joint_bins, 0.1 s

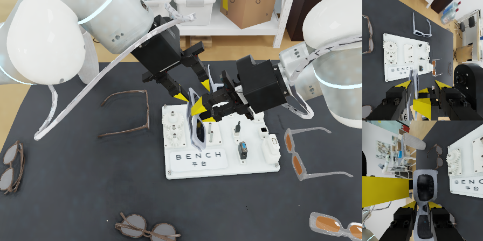R joints 54 -34 -30 113 48 51 -7, 518 -8 232, 0 85 -52, 0 -52 -85, 19. L joints -1 -36 -15 103 27 42 -34, 559 0 258, 3 -56 -83, 2 -83 56, 46. Camera 110 35 685, 65 -1 -76, -1 -100 0

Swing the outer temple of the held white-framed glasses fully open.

128 128 128 128 128 128 128 0 128 126 129 128 129 130 128 143
